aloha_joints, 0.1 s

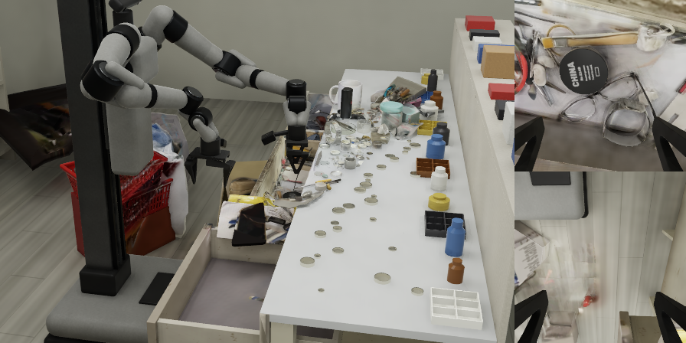R joints -53 74 -75 -141 -6 58 -58, 294 -188 -37, -4 -1 -100, 100 -1 -4, 89. L joints -47 16 -41 -70 -46 -48 -83, 511 41 -60, 1 -3 -100, -20 98 -3, 89. Camera 802 -1968 775, -19 90 -39, 98 20 0
[-0.813, 0.288, -0.718, -1.224, -0.802, -0.835, -1.456, 0.99, -0.929, 1.292, -1.312, -2.460, -0.113, 1.005, -1.015, 0.99]

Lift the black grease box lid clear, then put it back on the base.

[-0.834, 0.226, -0.739, -1.165, -0.828, -0.832, -1.458, 0.99, -0.929, 1.292, -1.312, -2.460, -0.113, 1.005, -1.015, 0.99]
